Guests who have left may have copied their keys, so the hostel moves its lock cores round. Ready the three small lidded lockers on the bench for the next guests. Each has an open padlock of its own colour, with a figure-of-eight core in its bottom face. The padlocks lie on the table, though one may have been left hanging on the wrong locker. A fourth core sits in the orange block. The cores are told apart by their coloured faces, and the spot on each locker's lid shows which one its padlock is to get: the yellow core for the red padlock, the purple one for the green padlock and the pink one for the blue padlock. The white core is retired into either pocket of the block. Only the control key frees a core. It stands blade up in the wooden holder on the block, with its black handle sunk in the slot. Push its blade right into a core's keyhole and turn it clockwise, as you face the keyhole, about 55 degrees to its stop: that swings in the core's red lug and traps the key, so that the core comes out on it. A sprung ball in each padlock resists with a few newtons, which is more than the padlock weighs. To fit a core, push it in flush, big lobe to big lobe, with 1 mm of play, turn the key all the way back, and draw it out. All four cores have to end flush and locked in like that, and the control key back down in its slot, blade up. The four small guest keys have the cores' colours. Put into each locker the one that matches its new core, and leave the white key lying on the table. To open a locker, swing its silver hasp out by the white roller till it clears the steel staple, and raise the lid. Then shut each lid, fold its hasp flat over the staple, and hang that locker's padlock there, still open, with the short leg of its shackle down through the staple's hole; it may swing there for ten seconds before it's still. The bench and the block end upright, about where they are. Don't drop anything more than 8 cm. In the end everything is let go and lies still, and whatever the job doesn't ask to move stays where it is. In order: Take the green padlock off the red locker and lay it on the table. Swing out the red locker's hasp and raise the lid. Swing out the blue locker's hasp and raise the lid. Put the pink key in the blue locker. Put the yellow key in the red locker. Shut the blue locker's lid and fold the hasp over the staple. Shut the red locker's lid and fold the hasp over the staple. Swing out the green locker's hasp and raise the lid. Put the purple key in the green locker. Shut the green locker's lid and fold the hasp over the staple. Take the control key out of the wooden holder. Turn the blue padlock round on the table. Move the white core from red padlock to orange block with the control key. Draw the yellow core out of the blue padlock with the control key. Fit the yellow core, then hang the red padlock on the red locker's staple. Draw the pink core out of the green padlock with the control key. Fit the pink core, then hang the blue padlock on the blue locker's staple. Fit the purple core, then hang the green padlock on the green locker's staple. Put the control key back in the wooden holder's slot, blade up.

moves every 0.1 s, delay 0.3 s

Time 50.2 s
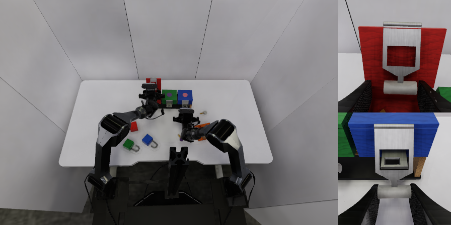C560 R527736389500546589600500500034 L478718416498546589600500502051

R499499530 L505500500
R498497521 L504500500500501500460
R498496513 L502499500500501500460
R499496507 L500500500500500500463
R498496506 L499501500500499500467
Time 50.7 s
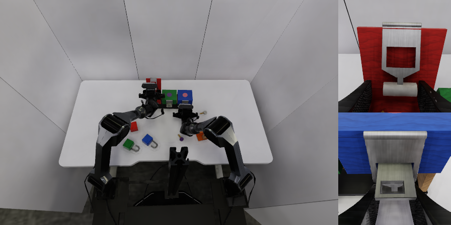C560 R527741400500547589600500500034 L479718417499547589600500501044

R498496505 L499500499500500500467
R498496504 L499500500500500500467
R500498502 L499495488
R501500501500500500490 L500490477
R501500501500500500519 L498490463
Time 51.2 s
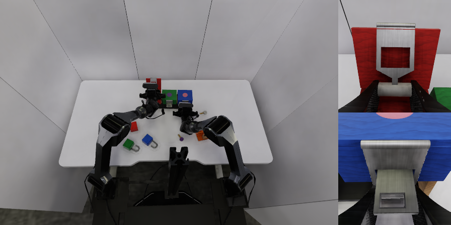C560 R527741401500547588600500500034 L480718417500546589600500500034

R501500501500500500519 L497493454
R499496491500499500516 L497502450
R496491480 L497508450
R497488473 L498520454499500500490
R497484471 L498531458499500501490
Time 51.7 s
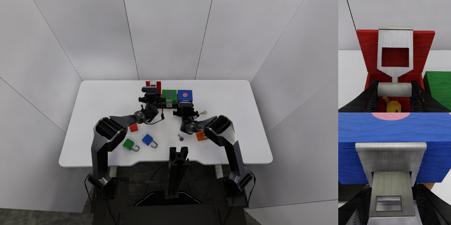C560 R528741402501547588600500499050 L480714406500546589600500500034

R499486481 L498537468
R500490489 L498540477
R501493495 L499535489
R501494496 L499528497502499500490
R501494496 L499516500
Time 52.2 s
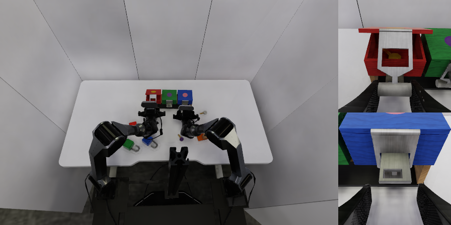C560 R527738394499548588600500501052 L480722390500548588600500500034

R501494496 L498508499
R500495497 L498503498
R500497498 L498502498
L498502498
L498502498
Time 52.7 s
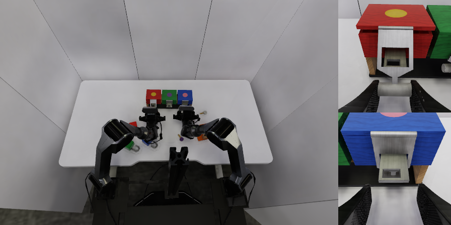C560 R527737394500547588600500501052 L480732388500547588600500501034

L498502498
L498501498
L498502498
L498502499
L498502499
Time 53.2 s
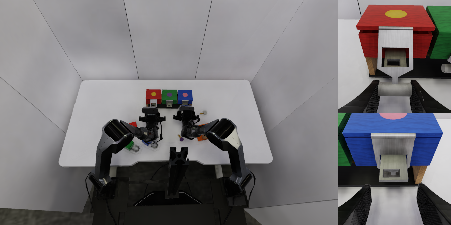C560 R527736393500547588600500500052 L480732388500546589600500501034

L498501499
L499501499
hold
R509504496498497494500 L499506500
R519507493496494489500 L499511500
R538505488493490485500 L499513505
R553501485491487484500 L499513510
R565492488492491491500 L500515515
R569484493495495498500 L501517519
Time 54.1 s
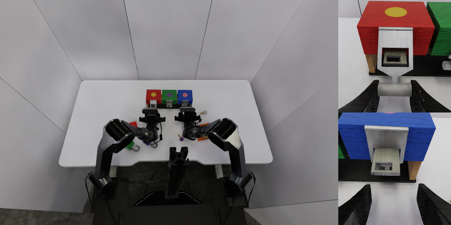C560 R531737391500548587600494503052 L480734388500546589600500501034

R572485502499501503500 L501515524
R573489508502506506500 L501512527
R568501513504507507500 L501508527
R563511516506506508500 L501504527
R546515514506504508500 L501502518
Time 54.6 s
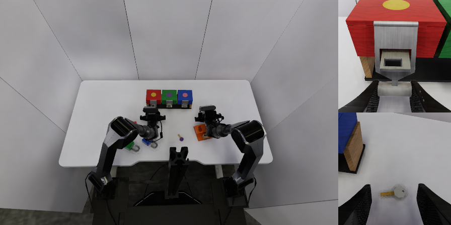C560 R560731389499553585599488509052 L480739394499545589600500501034

R531519510504502508500 L501501511
R515515505501500505500 L501501505
R506510502 L501501504
R502505502 L501501504499501500519
R501504502 L501501504499501500519
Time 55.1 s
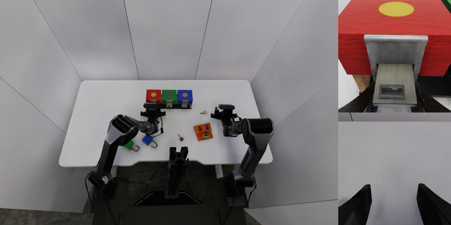C560 R581734394501547588600499499052 L480740401499546589600500501034

R502505501 L501501503499501500515
R502505501 L503497503
R501503502 L503494503
R501501502 L502495502
R500500502 L502496501
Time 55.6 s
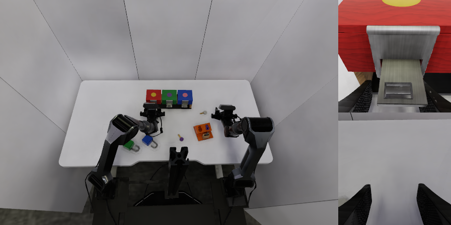C560 R582735394500547588600500500052 L479742401499548588600501501051

L503492490
L503487480
L509489470501500500500
L513494466501498502500
L535495469504498503500
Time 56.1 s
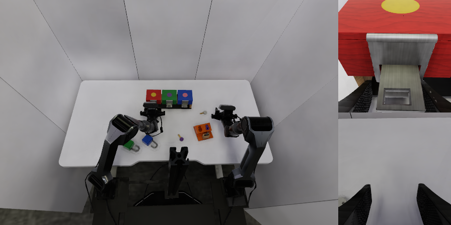C560 R582736395500548588600500500052 L479740401500547588600500500051

L554492474507500504500
L556488484506500501500
L550485491503500498500
L526493506501498498500
L508503516
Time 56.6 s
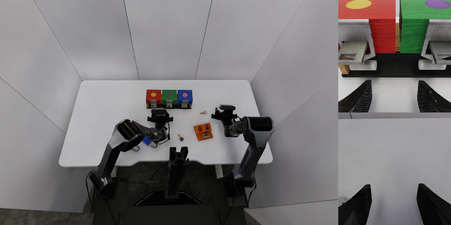C560 R582736395500547588600500500052 L494737390500544590600501499051

L499509513
L497509506
L498505502
L500503500
L501502499
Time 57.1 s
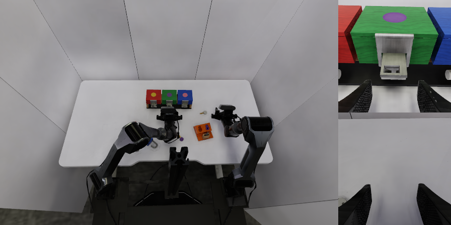C560 R582736395500547588600500500052 L503735393500541591600499501051

L500503499
L500502499
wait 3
L501505508
L502510517
L502512523
L501511525
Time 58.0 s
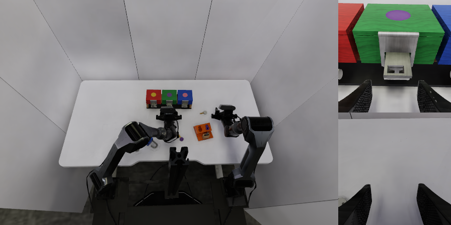C560 R582736395500547588600500500052 L503736393499542591600500501051

L500506518
L500502509
L501499503
L502498501
L502498501
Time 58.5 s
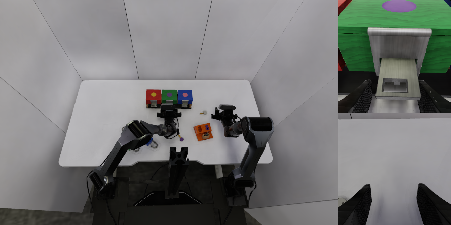C560 R582736395500547588600500500052 L503741401499543590600500502051

L502498501
L502498501501501500460
L501499501500501500460
L500499501500500500463
L500500500500500500467
L500500501500500500467
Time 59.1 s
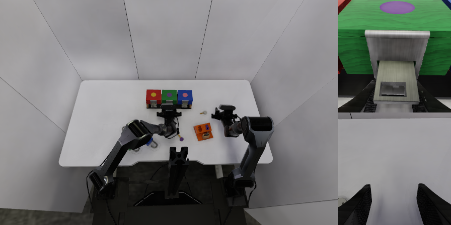C560 R582736395500547588600500500052 L503740401499542591600500501036

L500500500500500500467
L500498492
L500497484
L500495477
L500493473
L499490473
L499488474
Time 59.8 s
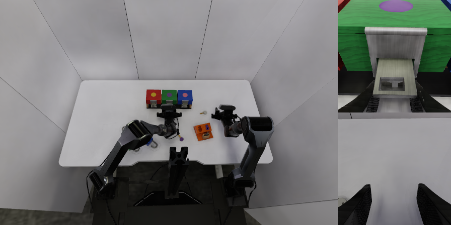C560 R582736395500547588600500500052 L503740399499542591600500501034

L499486477
L499485480
L500487484
L501489487
L501492491
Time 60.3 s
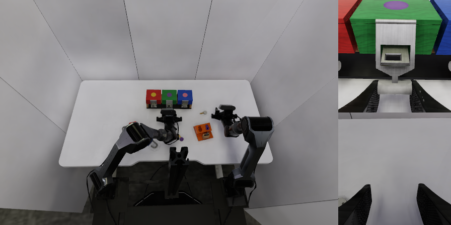C560 R582736395500547588600500500052 L503737391499542591600500501034

L501494493
L501496495
L501496495
L501496495
L501497496
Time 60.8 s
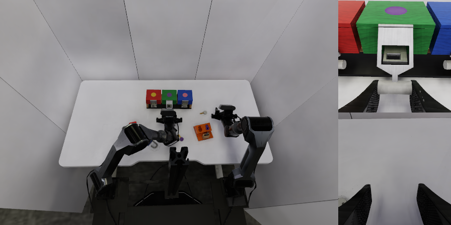C560 R582736395500547588600500500052 L503735388499542591600500501034

L501498497
L501499498
hold
hold
hold
hold
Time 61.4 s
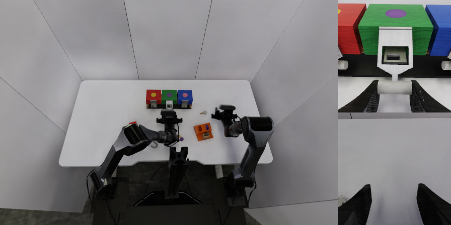C560 R582736395500547588600500500052 L503733387499542591600500501034

L500488502
L499475505500500499490
L499463511
L498455517
L498453528
L499455536
L499472544
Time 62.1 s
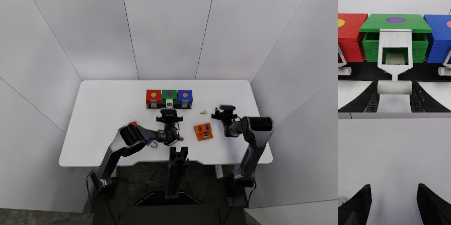C560 R582736395500547588600500500052 L503727387499543590600500501034

L500488549500500500490
L500501551
L500510552
L500513543
L500512536
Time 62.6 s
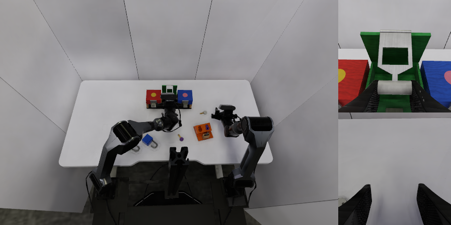C560 R582736395500547588600500500052 L503713402499541591600500501034

L500508522
L500503513
L499500507
L499499506
L499499506
